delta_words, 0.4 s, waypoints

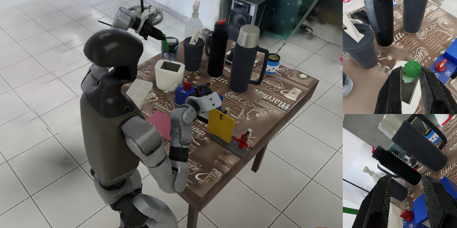R 130 636 755, 58 1 81, 48 81 -35, 29. L -33 603 1034, 84 53 8, 11 -2 -99, 16. Camera 864, 0 71 70, 100 0 0

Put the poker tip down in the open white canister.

R left 1 away 1 tipaway 0 open 1 L down 26 cw 1 close 16
